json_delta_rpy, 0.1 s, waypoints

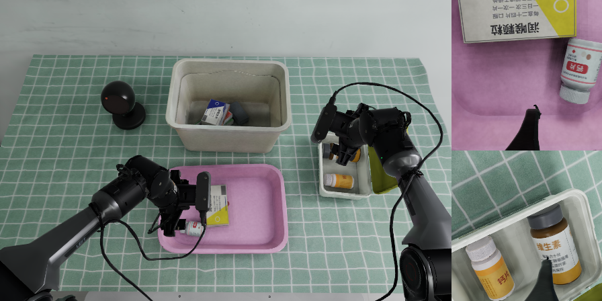R 405 -286 167, 40 -4 -92, 84 -38 38, 57. L 233 101 115, 1 -16 -99, -100 2 -2, 62. Camera 5 -3 862, 46 0 -89, 0 -100 0

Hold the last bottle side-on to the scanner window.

{"right": {"position": {"x": 0.2, "y": 0.1, "z": -0.4}, "rotation": {"roll": 0.2, "pitch": 0.1, "yaw": -0.2}}, "left": {"position": {"x": -8.5, "y": -1.9, "z": -8.1}, "rotation": {"roll": -0.1, "pitch": 0.3, "yaw": -0.9}}}
